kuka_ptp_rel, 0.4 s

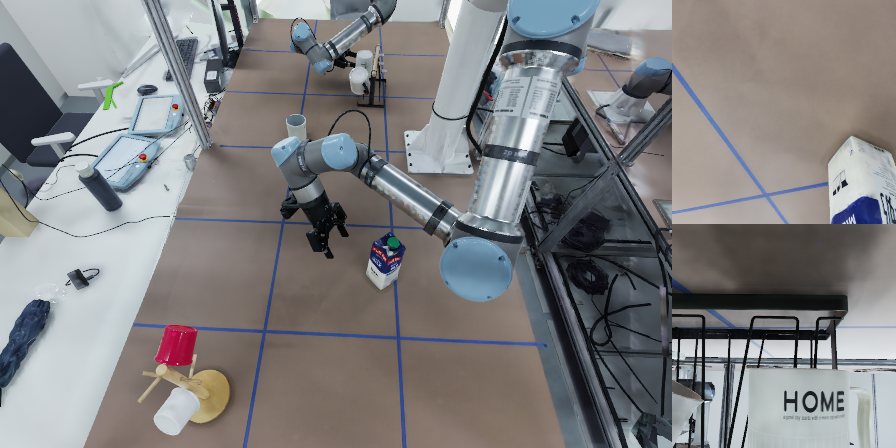R joints 53 -53 55 -175 140 -40, 343 -502 126, -97 10 -20, -11 -99 0, 87. L joints -62 -100 -111 -47 -122 8, 395 617 209, -42 35 -84, -43 -89 -15, 88. Camera 384 1125 1028, 2 -58 -81, -100 -4 0

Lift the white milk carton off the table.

R: PTP_REL {A1 5.58, A2 -6.98, A3 27.63, A4 13.72, A5 1.95, A6 22.23}
R: GRIP(87.6)
L: PTP_REL {A1 11.01, A2 -11.36, A3 10.69, A4 12.54, A5 5.95, A6 6.57}
